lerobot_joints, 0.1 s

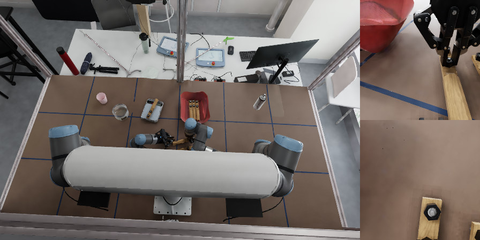R joints 28 -52 90 -88 108 135, 415 -95 34, 1 0 -100, -91 -42 0, 19. L joints -23 -122 -68 -176 -95 -14, 413 31 19, 27 -74 -61, -94 -34 0, 21. Camera -155 -25 1609, 42 0 -91, 4 -100 2
{"right_j1.pos": 28.2, "right_j2.pos": -52.1, "right_j3.pos": 89.7, "right_j4.pos": -87.5, "right_j5.pos": 107.7, "right_j6.pos": 135.1, "right_grip.pos": 22, "left_j1.pos": -22.5, "left_j2.pos": -122.0, "left_j3.pos": -68.5, "left_j4.pos": -175.7, "left_j5.pos": -95.2, "left_j6.pos": -13.6, "left_grip.pos": 24}

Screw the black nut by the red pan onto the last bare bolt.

{"right_j1.pos": 28.0, "right_j2.pos": -52.0, "right_j3.pos": 89.6, "right_j4.pos": -87.6, "right_j5.pos": 107.7, "right_j6.pos": 143.3, "right_grip.pos": 0, "left_j1.pos": -22.5, "left_j2.pos": -122.0, "left_j3.pos": -68.5, "left_j4.pos": -175.7, "left_j5.pos": -95.2, "left_j6.pos": -13.6, "left_grip.pos": 24}
